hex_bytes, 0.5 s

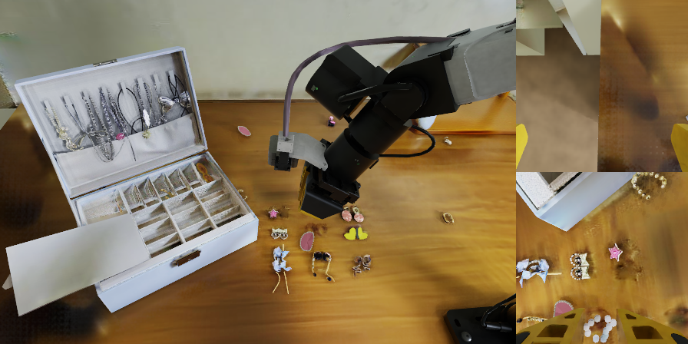R 90 395 324, -43 90 -2, 11 8 99, 19. L -494 149 346, -3 89 46, 100 -1 9, 94. Camera 453, 3 71 70, 100 -4 0

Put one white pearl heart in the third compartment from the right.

B798768AFA4CAAA512FFF800800800800800800000
